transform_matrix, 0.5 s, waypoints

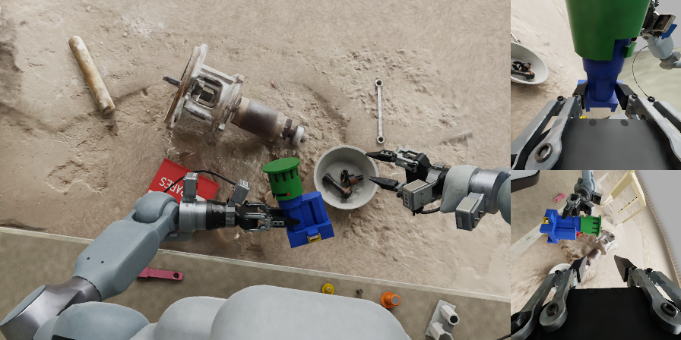R 375 -149 430, 21 79 -58, 68 30 67, 55. L 273 -16 292, 11 -99 -4, -48 -9 87, 44. Camera 100 44 1551, 21 3 -98, 14 -99 0
right matrix: -0.703 0.678 0.214 0.375 0.534 0.305 0.789 -0.149 0.469 0.669 -0.576 0.430; gripper: 0.055
left matrix: 0.871 -0.480 0.109 0.273 0.074 -0.092 -0.993 -0.016 0.487 0.873 -0.045 0.292; gripper: 0.044

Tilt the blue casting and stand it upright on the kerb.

right matrix: -0.979 0.175 0.106 0.318 0.171 0.412 0.895 -0.064 0.113 0.894 -0.433 0.480
left matrix: 0.942 -0.294 0.164 0.255 0.226 0.192 -0.955 0.038 0.249 0.936 0.247 0.398; gripper: 0.000
